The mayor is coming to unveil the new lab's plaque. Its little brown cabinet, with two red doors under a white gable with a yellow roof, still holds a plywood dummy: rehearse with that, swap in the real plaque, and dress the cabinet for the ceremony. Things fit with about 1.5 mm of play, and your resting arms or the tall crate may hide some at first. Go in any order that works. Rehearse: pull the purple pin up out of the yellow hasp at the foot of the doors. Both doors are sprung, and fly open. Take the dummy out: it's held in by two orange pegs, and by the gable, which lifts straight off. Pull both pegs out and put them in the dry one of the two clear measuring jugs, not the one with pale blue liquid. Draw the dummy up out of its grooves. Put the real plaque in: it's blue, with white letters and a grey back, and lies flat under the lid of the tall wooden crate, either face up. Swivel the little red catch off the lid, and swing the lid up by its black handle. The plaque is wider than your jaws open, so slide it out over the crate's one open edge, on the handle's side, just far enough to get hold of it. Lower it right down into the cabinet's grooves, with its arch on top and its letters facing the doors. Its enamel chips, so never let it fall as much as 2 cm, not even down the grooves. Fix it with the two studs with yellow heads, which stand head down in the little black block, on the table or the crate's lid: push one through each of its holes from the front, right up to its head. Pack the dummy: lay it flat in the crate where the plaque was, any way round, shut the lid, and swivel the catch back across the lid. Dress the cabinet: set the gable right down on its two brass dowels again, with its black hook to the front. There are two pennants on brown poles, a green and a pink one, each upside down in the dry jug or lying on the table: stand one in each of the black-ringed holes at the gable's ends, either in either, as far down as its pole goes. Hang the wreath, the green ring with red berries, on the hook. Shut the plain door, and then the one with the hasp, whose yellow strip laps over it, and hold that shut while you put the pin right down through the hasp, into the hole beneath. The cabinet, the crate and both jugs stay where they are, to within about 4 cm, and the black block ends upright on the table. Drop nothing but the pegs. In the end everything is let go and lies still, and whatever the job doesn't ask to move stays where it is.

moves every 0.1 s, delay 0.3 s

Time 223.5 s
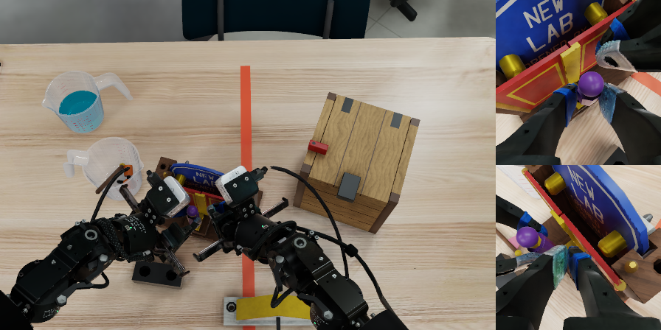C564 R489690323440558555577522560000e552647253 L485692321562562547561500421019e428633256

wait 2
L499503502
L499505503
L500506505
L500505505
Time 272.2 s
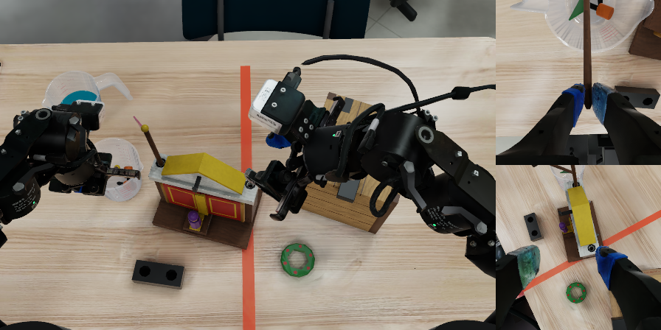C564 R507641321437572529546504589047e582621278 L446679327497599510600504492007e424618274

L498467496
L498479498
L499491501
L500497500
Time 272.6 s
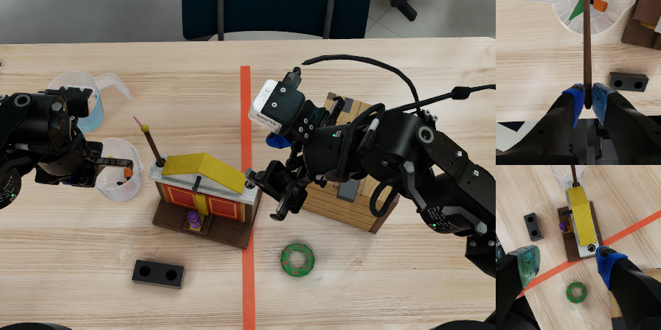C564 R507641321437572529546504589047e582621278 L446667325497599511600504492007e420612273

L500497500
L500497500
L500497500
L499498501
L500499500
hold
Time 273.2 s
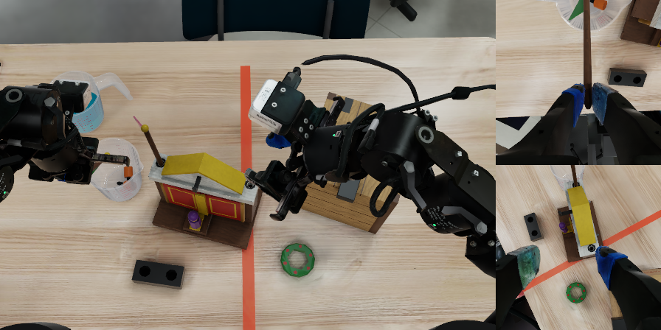C564 R507641321437572529546504589047e582621278 L446663324497599511600504492007e419610273

hold
R498507496494503504500 L503500491507500497493
R496513491489506508500 L507500483515501494493
R496517488486508509500 L508504474516501493493
R498517489486509509500 L509505472515501493493
R498517489486509509500 L509505472515501494493
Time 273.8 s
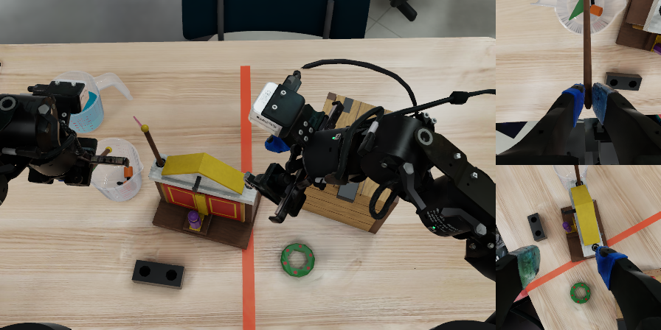C564 R506643319435572526547510588047e582622277 L447662324500598520600501493007e418609269

R500518490486509508500e497513482 L510505472515502494493
R500518490486509508481e495515481 L510507471515502493493
R497517489486509509481 L511508470514502493493
R495517489486509509489 L513508469512501492493
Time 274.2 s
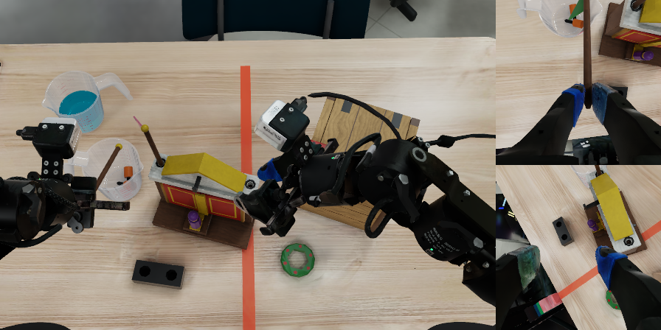C564 R504649314428567519553533578047e582626271 L451662316510588546599493492007e413600254

R495517491486509508500 L512506473514500492493
R494517492485509509500 L514506474515501492493
R493517493486509509500e484518481 L514509472513502492493
R492518494486509508500e480521480 L517510474513502492493
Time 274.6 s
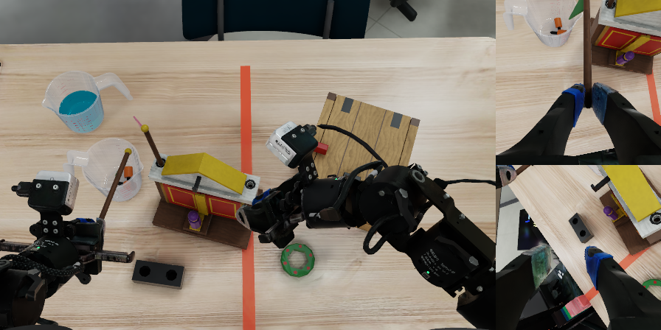C564 R503656309423562515556554563028e581631264 L455663308518572567598487488007e412592248

R490517494485508509500 L515511475513501493493
R495511497491505505500 L517511476514501493493
R500505500497502501500 L517512477515501493493
R501500502e489508493 L519512480515502493493
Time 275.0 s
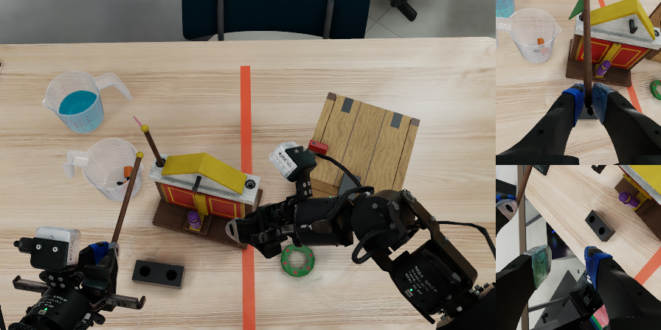C564 R499662305417555512554572544028e576637257 L461663300525550583597481482007e412597250

Re486510491 L520511482515502494493e514539479
L523511487516502494493e519540476
L524512490516501494493
L529513499514502496493
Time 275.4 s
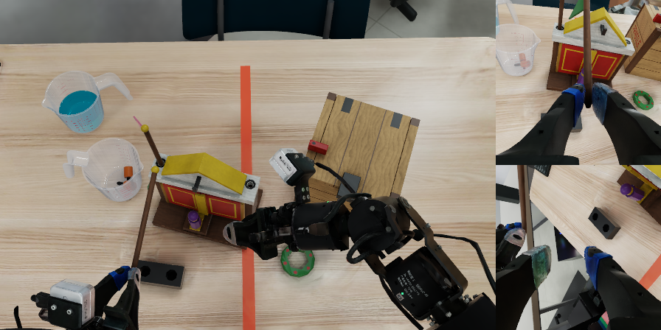C564 R498664305416553512553575538028e573639255 L469666294531526591594478474007e416612248

Re489507493 L530511507512503497493
Re487508492 L526507510511503497493e524525490
L516504507507502498493e517515487
L509506506501500500493
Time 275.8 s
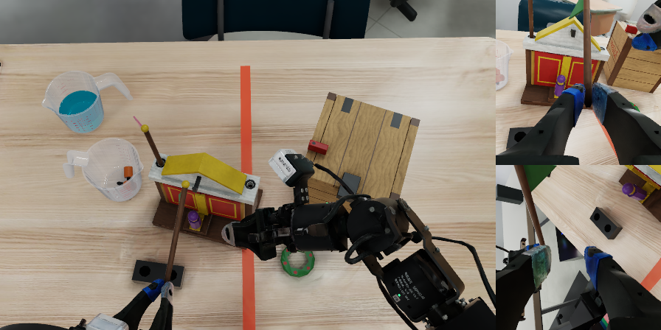C564 R498664305416553512554575538028e571640254 L479670292535504593592480466007e424627242

L511505506
L512503508501502500493
Re488506494 L510501508
Re488506494 L508501506e506505496
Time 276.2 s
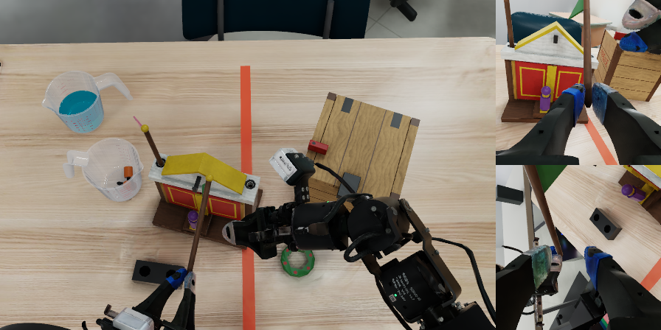C564 R498664305416553512553576538028e569641253 L486672295538496592591482462007e430633240

L508501504e507505495
L506503503500501499493
L507503502
L507502504
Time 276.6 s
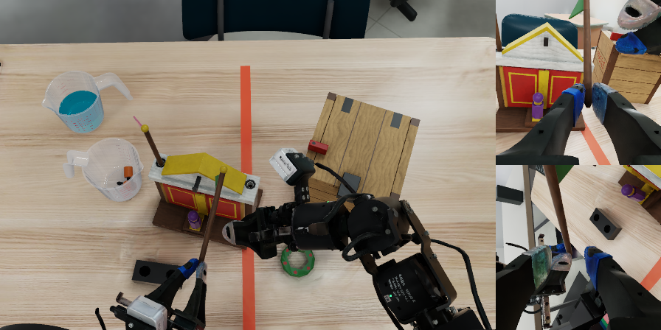C564 R498664305416553512553576538028e566643251 L489672299540494592590483460007e432636241

L506500502
Re494503497 L504499500
Re494502497 L502500499
L502500499
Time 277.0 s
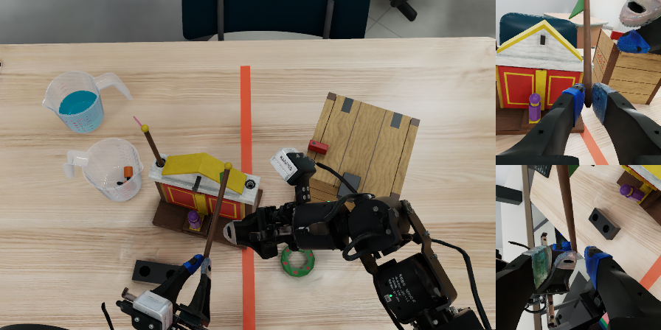C564 R498664305416553512554575538028e566643251 L490673301540494591590483459007e434637241

L502500499
L502500499
L502500499
hold
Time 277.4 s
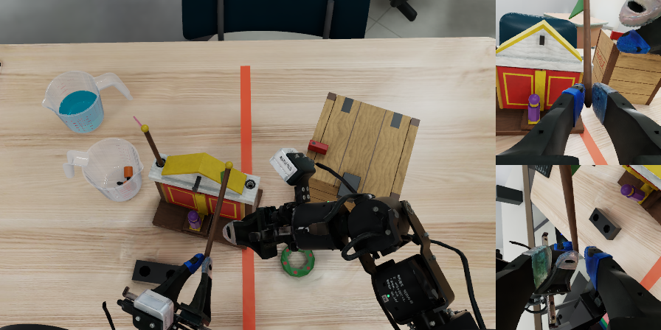C564 R498664305416553512553576538028e565643251 L491673301540494591590483459007e434637241

hold
hold
hold
R495504502501500500500
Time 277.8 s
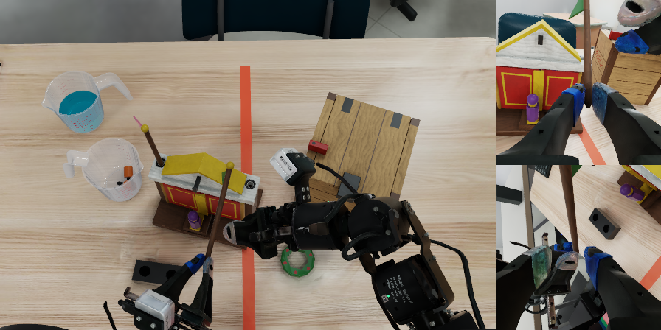C564 R498664305416553512554575538028e564643251 L491673301541494591590482459007e434637241

R491508504502499499500
R490508504502498500500
R494503504
R495502503
R493502503
R492503503
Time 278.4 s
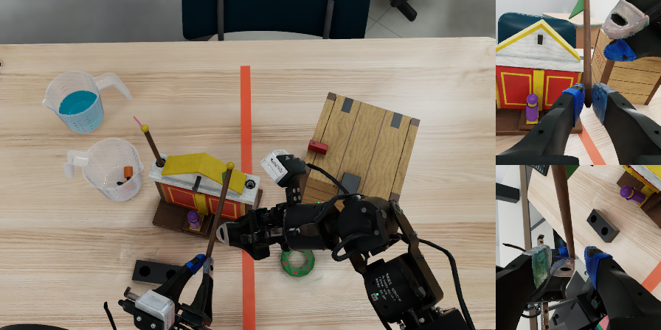C564 R496667306416554511553574540028e562644251 L491673301541494591590482459007e434637241

R493503503
R493503503
R494502503
R497500502
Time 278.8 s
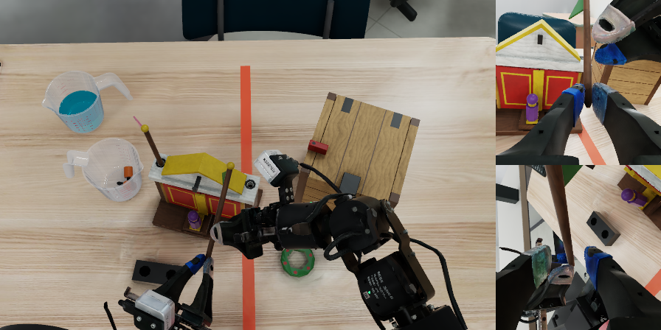C564 R494668306416554511553574540028e561645252 L491673301541494591590482459007e434637241

R499499501
R499499501501501500472
R499499501501501500472
R499499501500500500487
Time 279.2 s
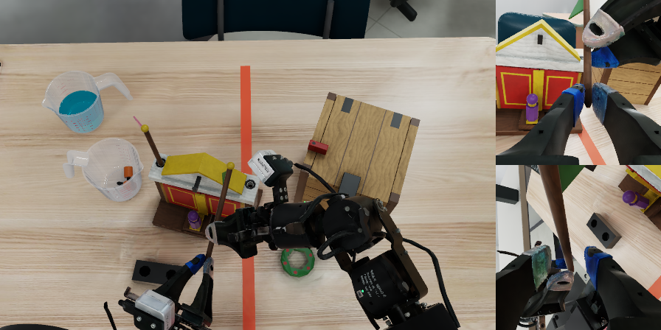C564 R492669307416554511553575540028e560645253 L491673301541494591590482459007e434637241

R500499502500500500494
R500500501500500500494
R500500501500500500494
hold
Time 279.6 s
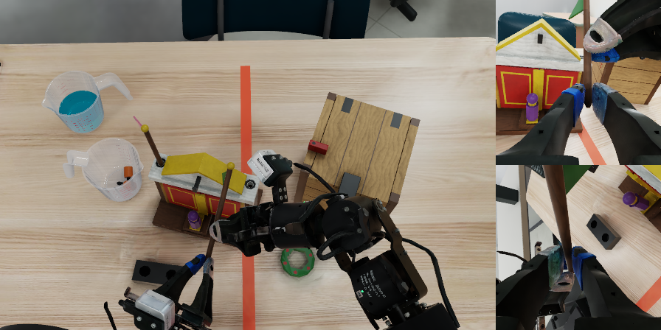C564 R492669307416554512553574541007e560645253 L491673301541494591590482459007e434637241

hold
hold
hold
L500499500500500500518
L500500500500500500518
L499501500500500500513
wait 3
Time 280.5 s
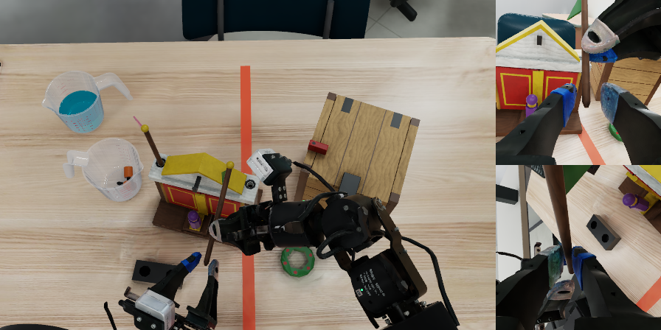C564 R492669307416554512553574541007e560645253 L491673301541494591589483459023e434637241

hold
L493501487
L485502474500501501500
L488504478
R503498504505500498494 L480500490497505504500
R505496509510499497494 L471494499498508504500
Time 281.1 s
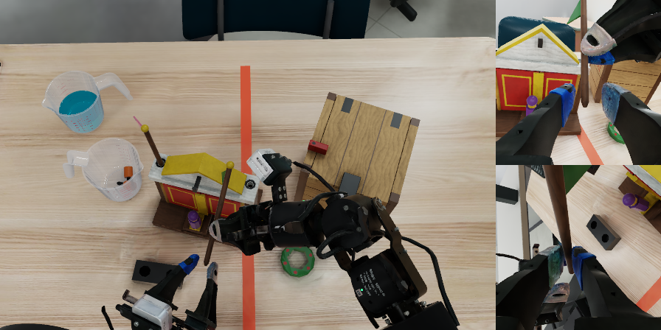C564 R492669307416554512553574541007e560645253 L490672298541492591589482459024e433636240

R506494511512499497494 L463493501498510506500
R505496507508499498494 L476494502499506504500
R505495507508499498494 L477493508500506504500
R506493511511499497494 L475490513499508503500
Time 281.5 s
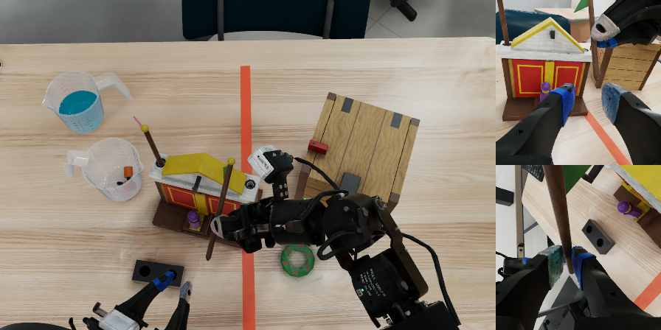C564 R493669309418554516555570546007e560645254 L481672293549498587586485451024e426629240

R507492513512498496494 L467489518500508506500
R505494509509498498494 L477492514500505504500e491482504
R507494510510499497494 L477493512500506504500
R509493513513499496494 L472493511499508505500
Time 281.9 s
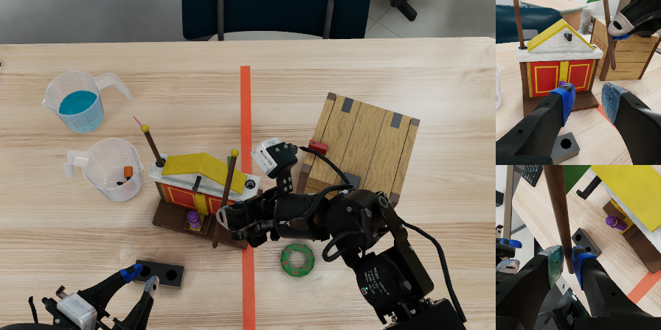C564 R494667313419555521556562555007e562644254 L470670295558502581581487443024e419620243

R508491513512498497494 L470494512499506506500
R509491515514498496494 L484495509501503503500
R511490518518498495494 L496498503
R511490518518498495494
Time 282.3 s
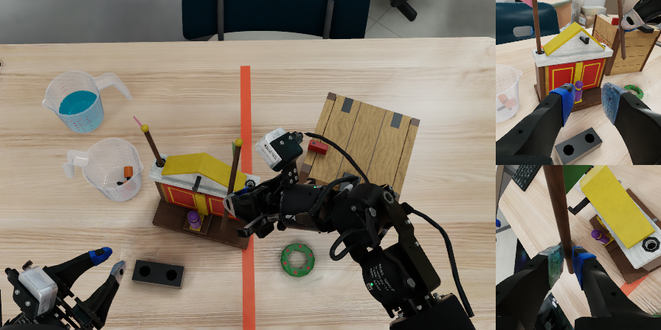C564 R497665317421554528557551564007e563644255 L460667300565507575576489435024e415612246

R510491517518498495494 L500499502
R510495516518498495494 L500499501
R509497514517498495494
R506500508510499496494
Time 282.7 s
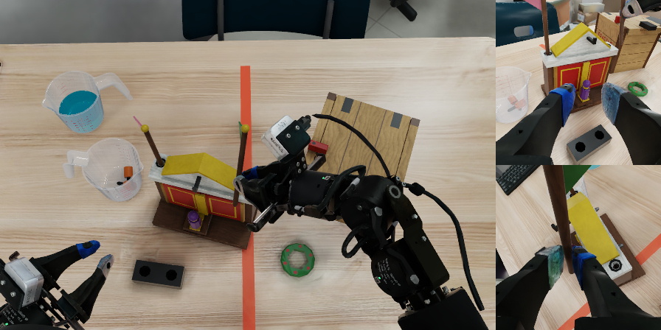C564 R500662324423551538558531575007e565643257 L458666301566508574575491434024e415611246

R505502506510499496494
R505503507512499496494
R504504504509499497494e510495501
R501507499504498498494e510495502
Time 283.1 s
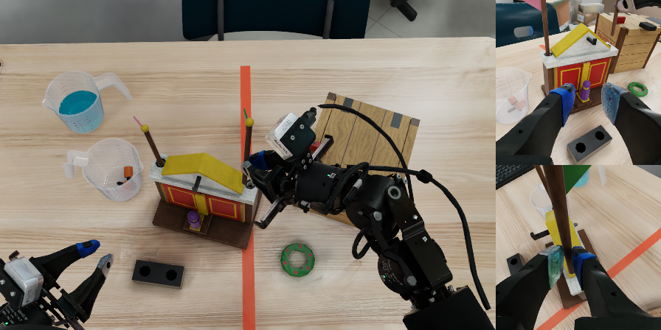C564 R503660330425545548558512581007e567642257 L458666301567508574575491434024e415611246

R501508499
R500505499
R500505499
R500504499
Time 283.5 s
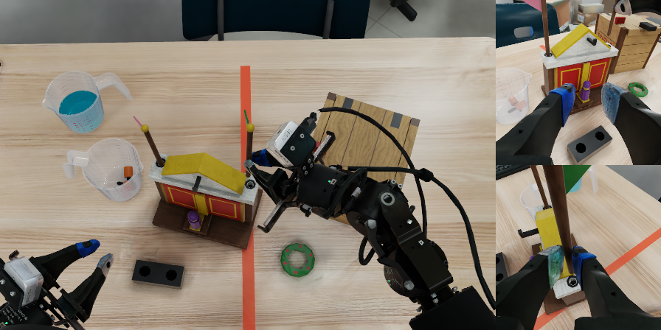C564 R504662331425542551557501582007e569641257 L458666301567508574575491434024e415611246

R500504499
R500503499e506497503
R500504499e506496503
R501502500
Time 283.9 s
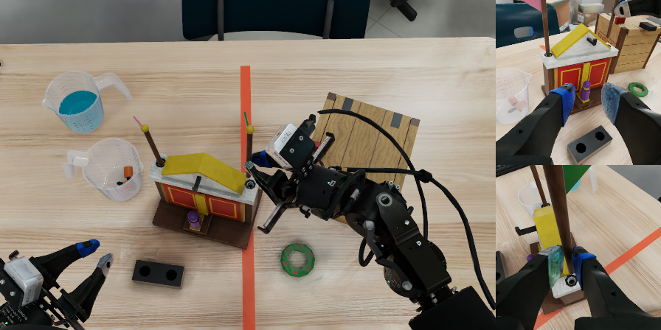C564 R504663331425542551557500582007e569641257 L458666301567508574575491434024e415611246

hold
hold
hold
R502503499
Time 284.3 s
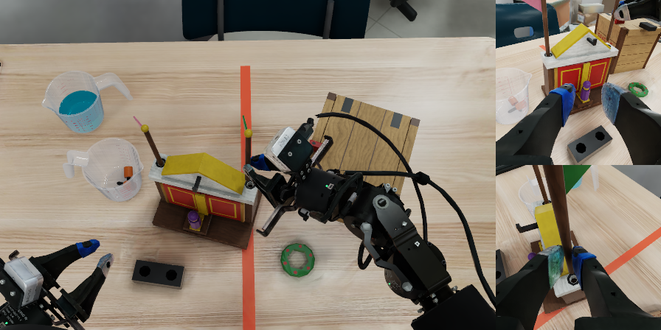C564 R503664331425542551557501582007e570640257 L458666301567508574575491434024e415611246

R502505498
R503507498
R502508498
R502508497
R501507497
R501506498
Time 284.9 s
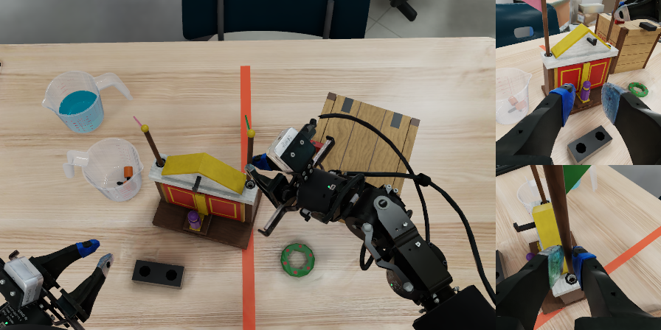C564 R504665331425541552557501582007e570640257 L458666301567508574575491434024e415611246

R500506498e504497502
R500506498e504497502
R501506500
R501507500
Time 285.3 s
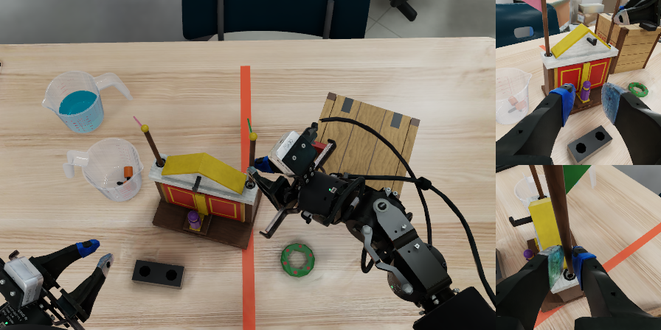C564 R504667330425542552557501582007e571640257 L458666301567508574575491434024e415611246

R500506500
R500507499
R500509499
R500508499
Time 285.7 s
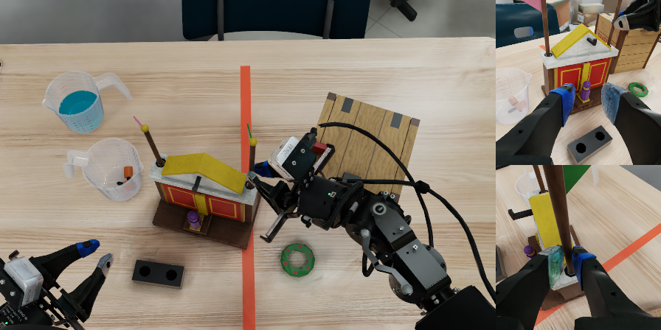C564 R505669330425542551557501582007e571640257 L458666301567508574575491434024e415611246

R499508499
R499509499
R500508499
R500508499
